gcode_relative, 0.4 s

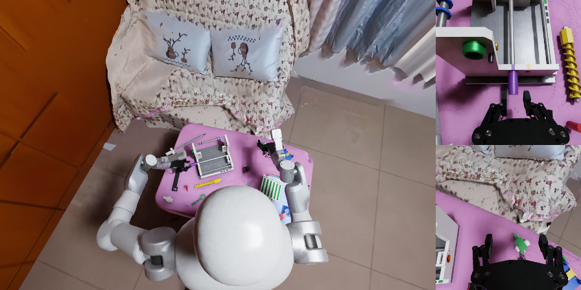R 466 -236 227, 82 9 -57, 12 -99 1, 69. L 419 197 72, 14 -69 -71, -98 -20 0, 25. Camera 46 33 1262, 37 -1 -93, -7 -100 -2

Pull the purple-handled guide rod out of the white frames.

T2 G91 G1 X1.9 Y-7.5 Z-13.2 A0.0 B0.0 C0.0 S24.1
